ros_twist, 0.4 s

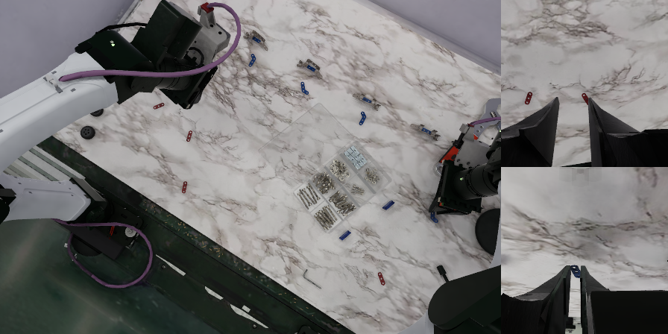R 402 -335 33, -3 0 -100, 25 -97 -1, 10. L 324 241 123, 45 -9 -89, -20 -98 0, 29. Camera 149 -12 770, 15 10 -98, 52 -85 -1

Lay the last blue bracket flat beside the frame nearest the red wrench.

right_twist: {linear: {x: 0.002, y: 0.002, z: 0.018}, angular: {x: 0.02, y: -0.07, z: -0.04}}
right_gripper: {position: 0.000}
left_twist: {linear: {x: 0.000, y: 0.000, z: 0.000}, angular: {x: 0.00, y: 0.00, z: 0.00}}
left_gripper: {position: 0.030}
